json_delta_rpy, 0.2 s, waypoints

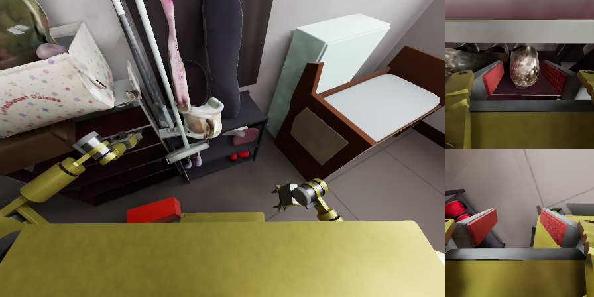R 298 -298 -288, 13 16 -98, -99 3 -13, 71. L 587 508 -69, 73 33 -60, 40 -91 0, 63. Base. Camera 63 -2 596, 55 0 -83, -1 -100 0

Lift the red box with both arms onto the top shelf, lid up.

{"right": {"position": {"x": 0.1, "y": 0.1, "z": 0.1}, "grip": 0.86}, "left": {"position": {"x": -8.0, "y": -2.6, "z": -0.8}, "rotation": {"roll": 0.8, "pitch": -2.2, "yaw": 0.0}, "grip": 0.82}, "base": {"forward": 0.0, "left": 0.0, "turn_left": -0.1}}
